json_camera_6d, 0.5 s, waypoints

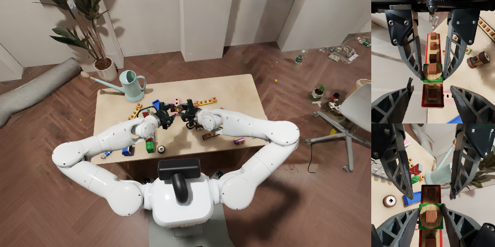R -29 -79 1174, -67 -23 71, -9 -92 -39, 30. L -68 -73 1168, 54 -37 75, 8 92 39, 52. Camera 1304, -2 -46 -89
{"right": {"position": [-0.029, -0.079, 1.174], "rotation": [-0.740, 0.322, -0.590, -0.092, -0.918, -0.386], "gripper": 0.030}, "left": {"position": [-0.068, -0.073, 1.168], "rotation": [0.836, 0.152, -0.528, 0.083, 0.915, 0.394], "gripper": 0.052}}

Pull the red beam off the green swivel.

{"right": {"position": [-0.029, -0.079, 1.174], "rotation": [-0.741, 0.321, -0.591, -0.091, -0.919, -0.385], "gripper": 0.000}, "left": {"position": [-0.057, -0.081, 1.185], "rotation": [0.837, 0.156, -0.524, 0.075, 0.916, 0.393], "gripper": 0.051}}
